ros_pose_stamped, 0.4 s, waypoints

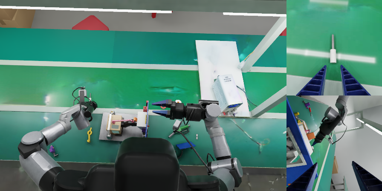R 394 -69 265, 4 99 -11, 20 10 98, 69. L 509 331 27, 63 8 -77, 13 -99 1, 30. Camera 30 -11 1227, 41 0 -91, 3 -100 1
right_pose: {position: {x: 0.3940, y: -0.0688, z: 0.2652}, orientation: {x: -0.087, y: -0.739, z: -0.666, w: 0.051}}
right_gripper: {position: 0.0692}
left_pose: {position: {x: 0.5089, y: 0.3307, z: 0.0268}, orientation: {x: -0.940, y: -0.064, z: -0.335, w: 0.020}}
left_gripper: {position: 0.0295}

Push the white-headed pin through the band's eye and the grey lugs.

right_pose: {position: {x: 0.3940, y: -0.0688, z: 0.2653}, orientation: {x: -0.087, y: -0.739, z: -0.666, w: 0.051}}
right_gripper: {position: 0.0696}
left_pose: {position: {x: 0.5249, y: 0.3335, z: 0.0088}, orientation: {x: -0.940, y: -0.064, z: -0.336, w: 0.021}}
left_gripper: {position: 0.0288}
